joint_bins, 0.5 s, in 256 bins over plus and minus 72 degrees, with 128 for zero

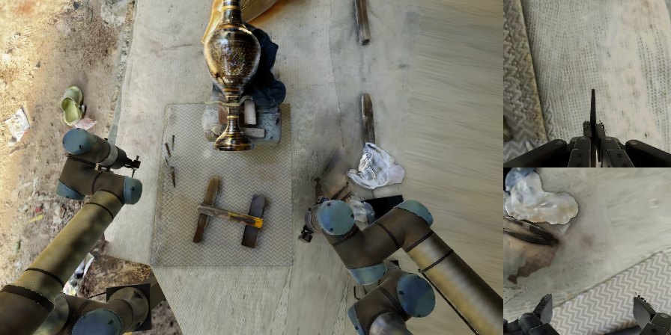R joints 117 -105 125 -109 -91 -27, 253 -200 192, -2 -2 -100, -82 58 0, 87. L joints 72 -74 114 -130 -95 0, 521 421 74, -4 -7 -100, 30 95 -8, 8. Camera 268 -10 1104, 19 -2 -98, -10 -99 0

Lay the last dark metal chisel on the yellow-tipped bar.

128 128 128 128 128 128 254 102 112 136 136 129 156 0
